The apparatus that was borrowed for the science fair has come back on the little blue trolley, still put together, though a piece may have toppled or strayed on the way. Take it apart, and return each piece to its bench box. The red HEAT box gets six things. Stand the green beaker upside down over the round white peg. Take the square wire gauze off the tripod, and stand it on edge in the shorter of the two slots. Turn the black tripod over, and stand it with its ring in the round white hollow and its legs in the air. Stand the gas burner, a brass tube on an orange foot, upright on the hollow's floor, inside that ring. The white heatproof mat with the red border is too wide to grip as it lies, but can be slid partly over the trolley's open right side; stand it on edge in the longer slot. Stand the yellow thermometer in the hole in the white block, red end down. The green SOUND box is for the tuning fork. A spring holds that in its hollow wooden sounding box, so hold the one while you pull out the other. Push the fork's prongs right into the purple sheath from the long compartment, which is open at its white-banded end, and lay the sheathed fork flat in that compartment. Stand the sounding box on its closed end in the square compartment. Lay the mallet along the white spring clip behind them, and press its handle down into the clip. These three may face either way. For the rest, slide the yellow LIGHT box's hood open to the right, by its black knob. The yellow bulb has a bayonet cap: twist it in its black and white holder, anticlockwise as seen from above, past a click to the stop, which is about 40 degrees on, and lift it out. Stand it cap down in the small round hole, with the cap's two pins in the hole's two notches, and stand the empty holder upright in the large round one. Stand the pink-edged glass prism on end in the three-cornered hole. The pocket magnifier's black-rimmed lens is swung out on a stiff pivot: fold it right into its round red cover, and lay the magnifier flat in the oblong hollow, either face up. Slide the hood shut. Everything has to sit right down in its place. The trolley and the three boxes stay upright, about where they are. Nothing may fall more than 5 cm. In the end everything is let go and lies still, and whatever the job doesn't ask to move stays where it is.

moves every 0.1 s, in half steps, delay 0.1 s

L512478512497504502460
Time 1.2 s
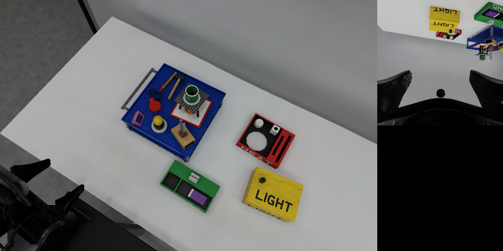C567 R545629206528543586404507527100 L428637281548552571416502555100

L524458525495508503460
L546432547492512507474
L563416565494514506493
L568426569494514506500
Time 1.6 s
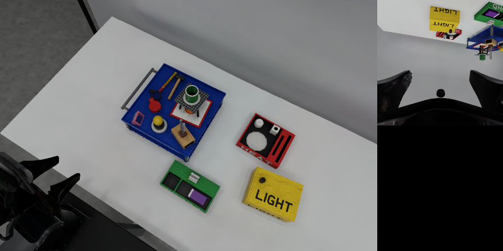C567 R545629206528543586404507527100 L432631285548558566418502558059

L570442565495514503500
L567456560495512503500
L548470539497508499500
L549476541497506499500
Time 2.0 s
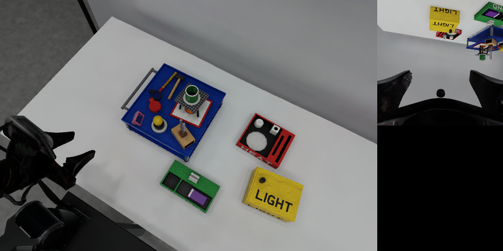C567 R545629206528543586404507527100 L442623295550562560423500563059

L558480547498506501500
L569478559497506502500
L548482544
L549488545498504501500
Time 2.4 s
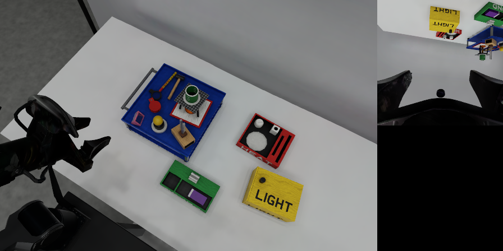C567 R545629206528543586404507527100 L450621302550565557425500566059

L558494547498506501500
L573496557498506501500
L554494540
L554500540500504500500
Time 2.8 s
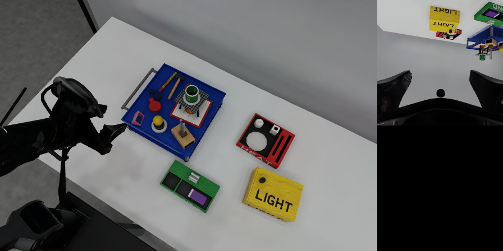C567 R545629206528543586404507527100 L459621310550568554426500568059

L559508546497504502500
L570508556
L552506542500504500500
L553516539498504501500
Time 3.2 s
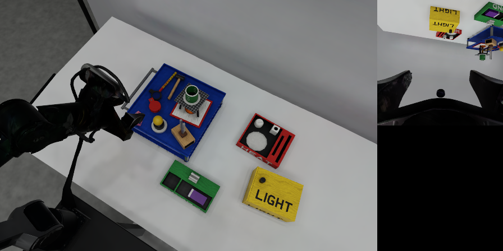C567 R545629206528543586404507527100 L467624317549571551428500569059

L557516543
L568522553498504501500
L550516538
L548520539
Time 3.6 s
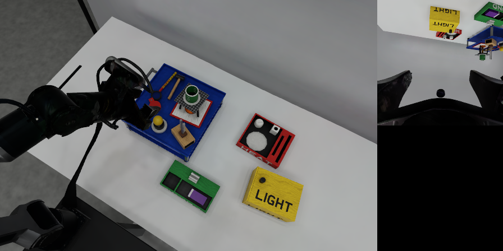C567 R545629206528543586404507527100 L475629324548573549428500570059

L555526542500502500500
L564534551501502502500
L548524535
L543528535500502500500
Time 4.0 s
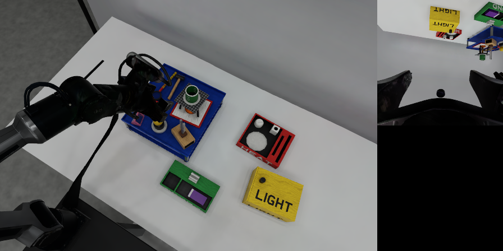C567 R545629206528543586404507527100 L482634330547575547429500571059

L547534542
L554544549500502500500
L540530537
L535530533
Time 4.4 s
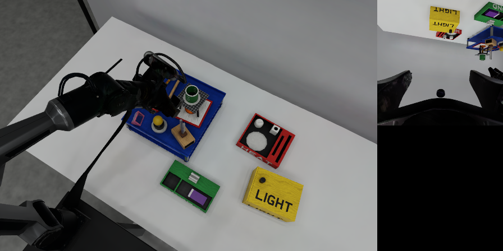C567 R545629206528543586404507527100 L488642336546576546430499571059

L534530534501500497500
L534532534
L530528531499498498500
L525522527
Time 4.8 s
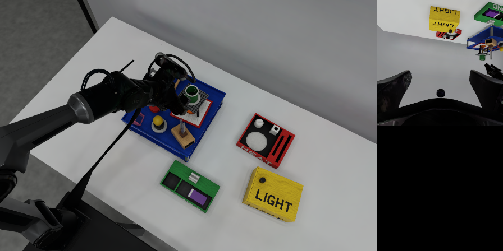C567 R545629206528543586404507527100 L493648340545577545430499572059

L520516523
L517512520
L514510520
L513508518
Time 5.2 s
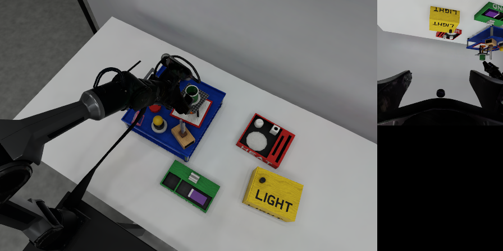C567 R545629206528543586404507527100 L495652343545578545430499572059

L513508518
L515508517
L514506515
L510502513
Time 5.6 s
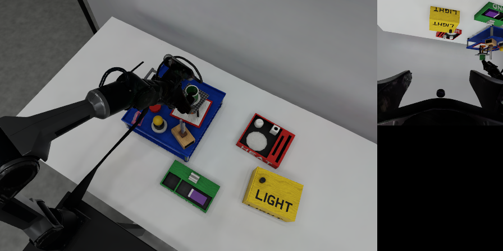C567 R545629206528543586404507527100 L496654344545577545430499572059

L508498509
L507494508
L507494508
L507494508
L507494508
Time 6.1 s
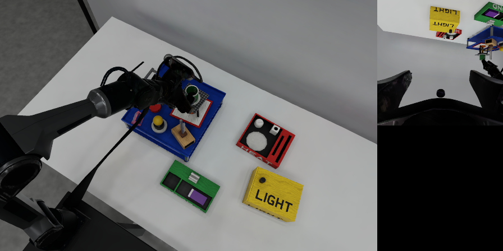C567 R545629206528543586404507527100 L496655345545577545430499571059

L506496506
L502498503
hold
hold
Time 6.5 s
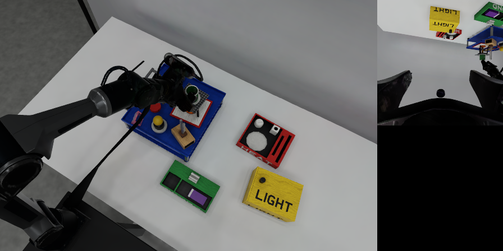C567 R545629206528543586404507527100 L497654346546576546430500571059

hold
L513506506501502502500
L522510510
L527514510501504502500
L521512504
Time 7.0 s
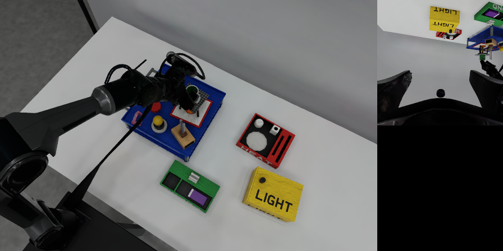C567 R545629206528543586404507527100 L499655347546576546430500571059

L517512502
L513510502
L513510502
L513512502
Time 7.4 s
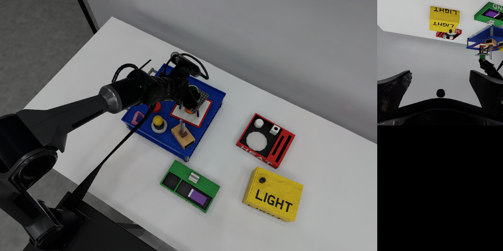C567 R545629206528543586404507527100 L501657349546577545430500571059

L512510500
L505506501501502502495
L501502502500500500495
L500498500500500500494
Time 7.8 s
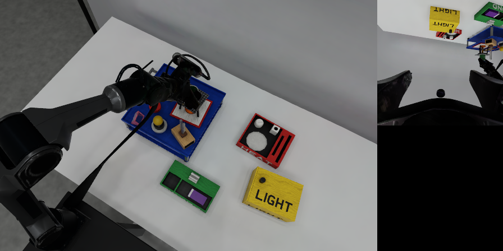C567 R545629206528543586404507527100 L502659350546577545430499571055

hold
hold
hold
hold
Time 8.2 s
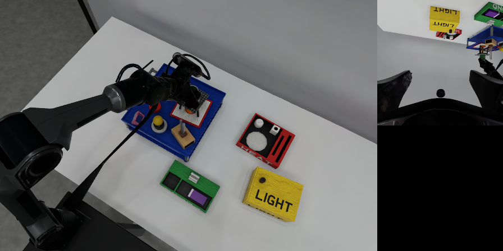C567 R545629206528543586404507527100 L502659350546577545430499572051

hold
L500500500500500500460
L500500500500500500460
L500500500500500500462
L500500500500500500462
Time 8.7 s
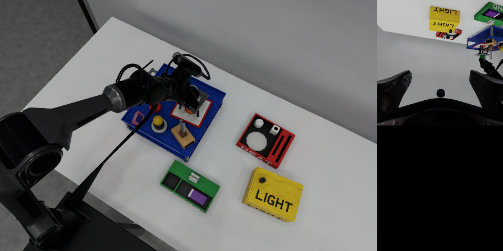C567 R545629206528543586404507527100 L502659350546577545430499572039

L500500500500500500462
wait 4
L500470493498496497490
L502442487494494494490
L501442486494494494490
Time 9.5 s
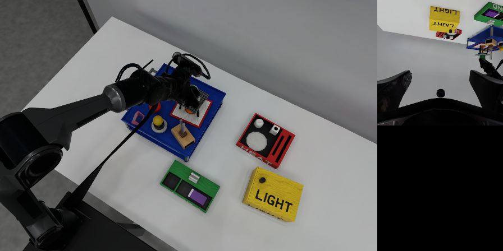C567 R545629206528543586404507527100 L502658350546577545429500571039

L506428478492492486490
L511422471485486479490
L511436471486488480490
L516448468481484476490
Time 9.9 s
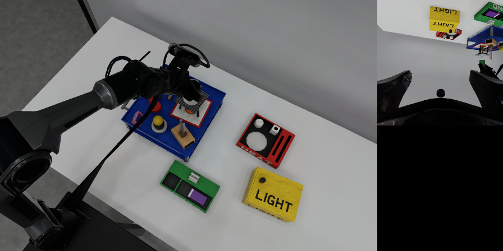C567 R545629206528543586404507527100 L502647348548575545426509566039

L518460464476482475490
L522468462468480472490
L523474461465480472490
L526478457463480473490
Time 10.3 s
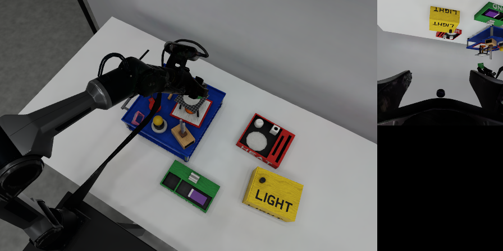C567 R545629206528543586404507527100 L505642344554574541421527555039

L527480454462480474490
L528482453461480477490
L530484452459480478490
L530486452457482479490
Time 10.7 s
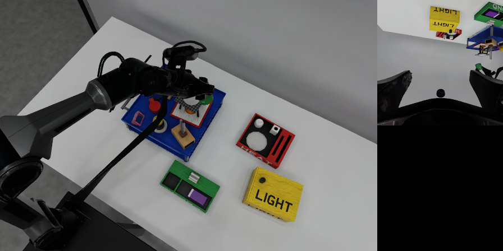C567 R545629206528543586404507527100 L509641338559574533420547537039

L530490452457482479490
L532494451456484480490
L532500451455484482490
L533504449453484483490
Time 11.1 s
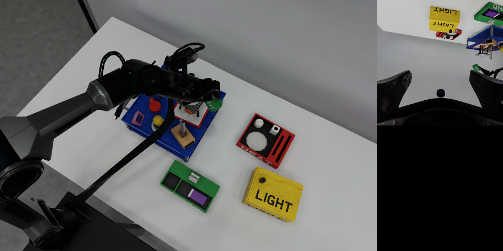C567 R545629206528543586404507527100 L514639332565572524424563515039

L533508449453484486490
L534508450451486487490
L534508450450486490490
R509492520504502511460 L534510450450486490490
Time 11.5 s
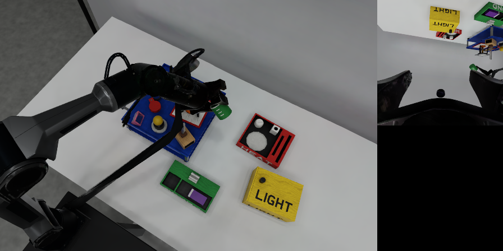C567 R545629206528543586404507527100 L519639326569571513430570491039

R520482542510504524460 L533510449450488490490
R525476567516506535469 L533510449451488491490
R527474579518508538488 L534510450449488492490
R524478585516510539500 L532508451450488494490
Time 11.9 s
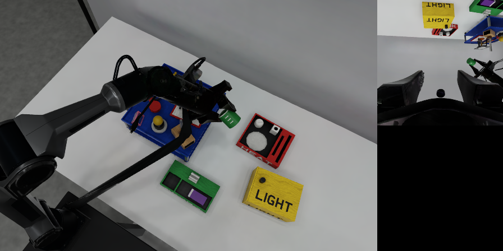C567 R548626212523543588404492529056 L524640320573569502436569466039

R519480588516510539500 L532508451450490494490
R512486565512508528500 L522508462464494498490
R509490567512506528500 L522508462464494498490
R507492575510506529500 L523508461462494499490
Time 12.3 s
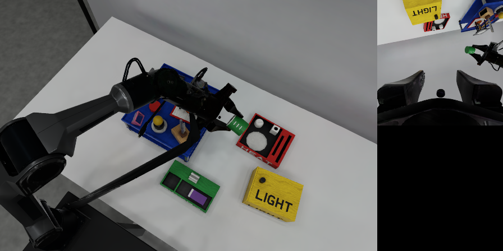C567 R550623225519540590410470532055 L528641315575566493442561446039

R506494566508504525500 L520506463467496499490
R502500571508504530500 L522508462464496498490
R499506577507506533500 L522510462462496499490
R500506567506506526500 L520508463467496499490
